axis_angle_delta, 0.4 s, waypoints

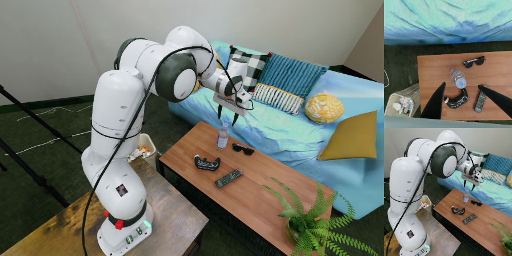R 634 -8 227, 0 0 -100, -3 -100 0, 85. Camera -40 -334 873, 54 47 -70, 67 -75 2

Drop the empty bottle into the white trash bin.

position: 0.3 -0.4 -0.4; rotation: -0.57 0.02 0.82 0.5
